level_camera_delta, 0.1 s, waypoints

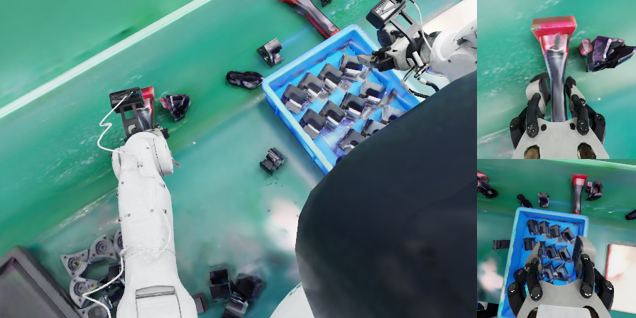R 281 776 485, -50 71 50, 71 1 70, 61. L -221 956 369, -17 81 57, 96 0 28, 31. Camera 992, 0 95 30, 100 0 0

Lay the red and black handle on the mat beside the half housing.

R500500500500501499501 L499457487499500500469
